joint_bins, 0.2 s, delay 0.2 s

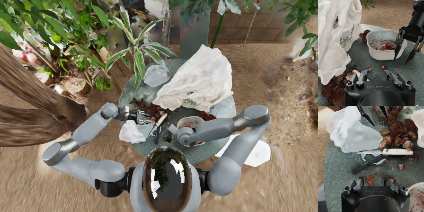R joints 25 53 -95 133 111 -24 45, 296 -10 106, 26 35 -90, 80 -60 0, 41. L joints 34 -21 22 -106 -40 14 51, 388 92 166, 6 -81 -58, -100 -7 0, 41. Camera -19 13 1313, 41 2 -91, 2 -100 -2

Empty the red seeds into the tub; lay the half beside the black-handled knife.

done
